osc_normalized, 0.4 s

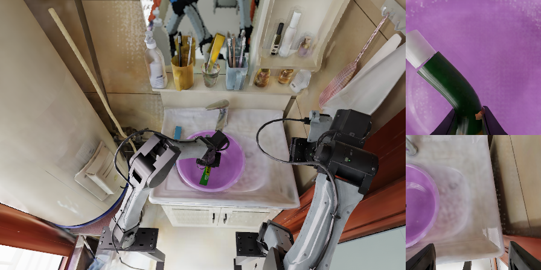R 204 -305 350, 61 -6 -79, -9 -100 1, 59. L 349 -43 -23, 28 -8 -96, -15 -99 4, 19. Camera -121 -35 873, 57 3 -82, 4 -100 -1

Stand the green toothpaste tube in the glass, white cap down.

[0.013, 0.036, 0.005, -0.012, -0.080, 0.087, -0.22, -0.034, 0.211, 0.285, -0.054, 0.104, 0.098, 0.72]
